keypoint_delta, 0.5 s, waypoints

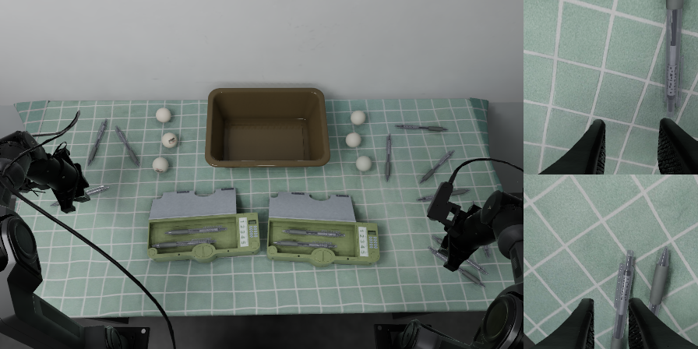R 405 778 199, 1 100 -1, 55 0 83, 19. L -396 785 322, 9 100 2, -29 1 96, 28. Camera 871, 1 91 43, 100 -1 0

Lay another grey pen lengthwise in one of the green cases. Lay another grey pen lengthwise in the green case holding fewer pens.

R553497499496499505496500494 L466497511495502501500501493
